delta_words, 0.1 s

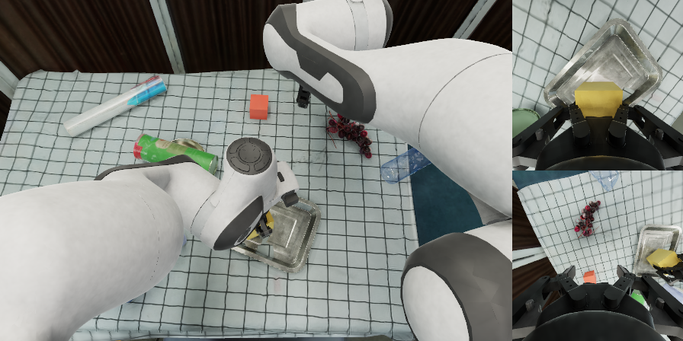R 115 641 473, 0 100 -1, -32 -1 -95, 85. L -6 791 218, 1 100 -2, 42 -2 -91, 57. Camera 846, 0 92 39, 100 0 0

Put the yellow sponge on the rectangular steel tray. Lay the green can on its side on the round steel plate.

R right 2 down 1 tipaway 0 open 1 L right 5 down 11 away 7 tipaway 1 ccw 1 close 40
